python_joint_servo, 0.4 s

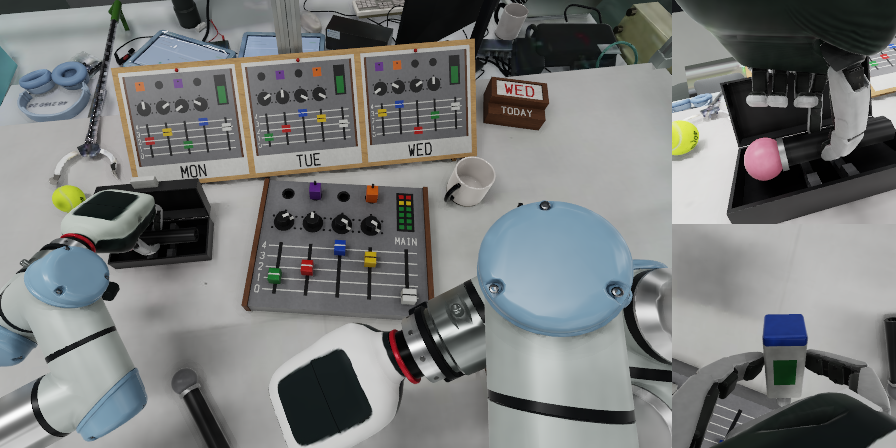R joints 18 -38 129 -254 -118 -160, 147 4 210, 0 0 -100, -26 97 0, 31, tips 27 105 205, 30 150 206, 11 102 144, -14 105 142, -31 108 141. L joints -29 -111 -114 57 54 93, 546 350 51, 9 -4 -100, 100 -3 9, 30, tips -29 98 211, -32 142 212, -14 98 148, 10 103 143, 26 109 141. Camera 157 -4 779, 46 -5 -89, -12 -99 0
right.servo_j([0.311, -0.656, 2.253, -4.436, -2.066, -2.799])
right.gripper.move(0.031)
right.move_thumb(0.027, 0.105, 0.205)
right.move_index(0.030, 0.150, 0.206)
right.move_middle(0.011, 0.102, 0.144)
right.move_ring(-0.014, 0.105, 0.142)
right.move_little(-0.031, 0.108, 0.141)
left.servo_j([-0.500, -1.937, -1.982, 0.987, 0.940, 1.619])
left.gripper.move(0.030)
left.move_thumb(-0.029, 0.098, 0.211)
left.move_index(-0.032, 0.142, 0.212)
left.move_middle(-0.014, 0.098, 0.148)
left.move_ring(0.010, 0.103, 0.143)
left.move_little(0.026, 0.109, 0.141)

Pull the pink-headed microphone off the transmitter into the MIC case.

right.gripper.move(0.000)
right.move_index(0.029, 0.149, 0.206)
left.servo_j([-0.490, -1.933, -1.955, 0.958, 0.930, 1.616])
left.gripper.move(0.000)
left.move_thumb(-0.030, 0.097, 0.211)
left.move_index(-0.032, 0.141, 0.212)
